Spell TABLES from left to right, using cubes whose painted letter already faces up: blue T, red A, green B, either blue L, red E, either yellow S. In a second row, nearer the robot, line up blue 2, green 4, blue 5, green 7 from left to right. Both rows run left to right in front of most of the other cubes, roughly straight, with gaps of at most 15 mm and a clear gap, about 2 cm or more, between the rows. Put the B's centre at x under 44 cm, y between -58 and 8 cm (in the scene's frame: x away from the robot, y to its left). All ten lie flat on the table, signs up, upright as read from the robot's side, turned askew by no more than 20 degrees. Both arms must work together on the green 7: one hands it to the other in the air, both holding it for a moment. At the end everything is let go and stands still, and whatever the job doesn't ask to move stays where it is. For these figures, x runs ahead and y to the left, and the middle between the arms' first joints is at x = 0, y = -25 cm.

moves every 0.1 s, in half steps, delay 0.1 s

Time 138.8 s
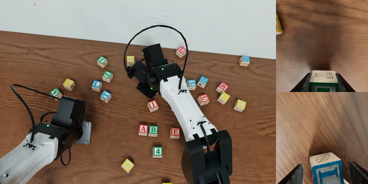C562 R515689355485592536558478578050 L459688311504592540600499494029

R492510505 L493532489490500503490
R492498505 L495528488490502503490
R492494505 L495526488490502503490
R492494505 L493526489490502503490
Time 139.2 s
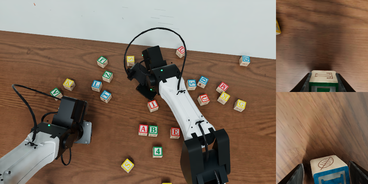C562 R515692355486592536558479579050 L459689311504592539600499494029

R492494505 L495526488490502503490
R494496503 L495520490492500503490
R494498501 L495510494
R496500498 L496506496
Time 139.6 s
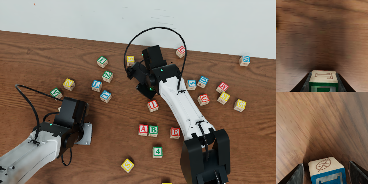C562 R514691356485592537559478578050 L459691310503593537600500493029

R496500498 L496502496
L498502496
hold
hold
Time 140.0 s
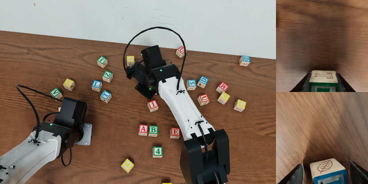C562 R514691356485592537558478578050 L458692309503593536600500493029

hold
hold
hold
R502504498
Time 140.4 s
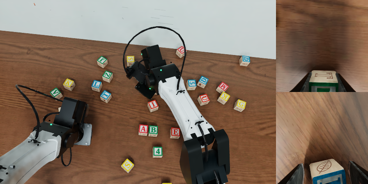C562 R514691356485592537558478578050 L458692309503593536600500493029

R502504498
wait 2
R502502498500500500469 L498500500500500500518
R502502498500500500469 L498500500500500500518
R502502498500500500486 L500500500500500500512
R504504496500500498491
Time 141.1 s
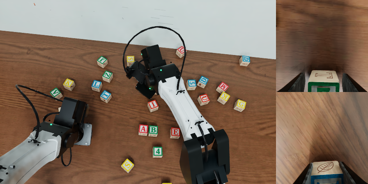C562 R513691356484591538558478578029 L458692309503593536600500493046

R504504496500500498491
R505506493498500498491
R503504494 L500478502506500499500
R503504494 L500456502510500497500
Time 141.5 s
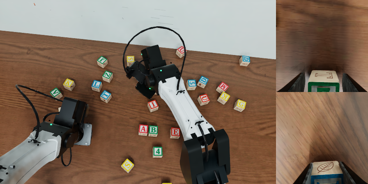C562 R513691356484591539559477578029 L458692309502594535600500493046

R500480498502500500490 L500432504518500496500
R494456503508498501490 L503412510523500494500
R494428505512498503490 L501414508523500494500
R493402507515498505490 L500426504521500494500
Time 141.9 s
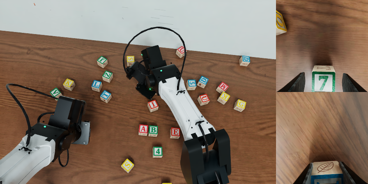C562 R514691355485591538558478578029 L458683310504591541600499493046

R491382511519498506490 L510438519514506499500
R490366519525498507490 L519448532504514502500
R497374492521488506490 L531460551499520506500
R508394461510478503490 L539474564493526507500
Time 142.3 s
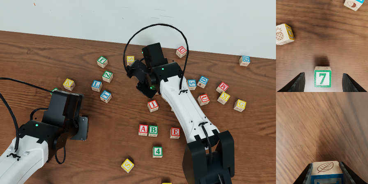C562 R514685354484591538558477578029 L459674313505589545600499492046

R511416453506474501490 L538490552491526507500
R507430447504468504490 L544494552490528505500
R512440440503466506490 L548494553490530505500
R514440442503466508490 L552496555490530503500
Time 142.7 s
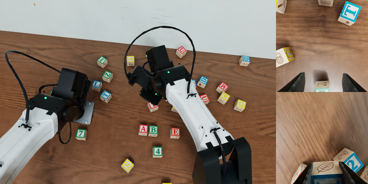C562 R516680342483593532549480585029 L462672323504592539598504483046

R519436446505466510490 L554500553490532503500
R518436444505466510490 L554504553490532501500
R516442442505466510490 L553504551492530501500
R514450440505464512490 L553510547490530499500
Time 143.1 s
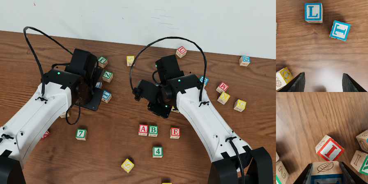C562 R521679329478595522537486592029 L467672332504595532595506471046

R514460442505464512490 L550514541490530499500
R513464448505466512490 L548516537492528499500
R505462469507472511490 L541514524494522497500
R500466482509476511490 L536514516496520496500
